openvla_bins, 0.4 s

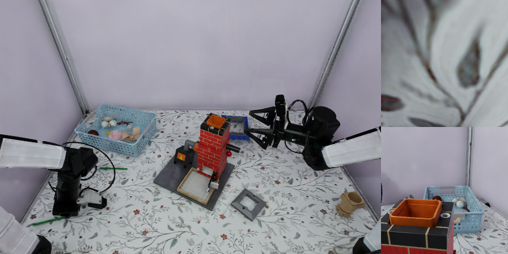R 190 -14 692, -94 -27 22, 34 -62 71, 91. L -392 278 707, -32 80 51, 27 60 -75, 5. Camera 678, -1 -77 -64

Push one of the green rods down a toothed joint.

128 128 128 128 128 128 250 139 97 141 160 133 119 0
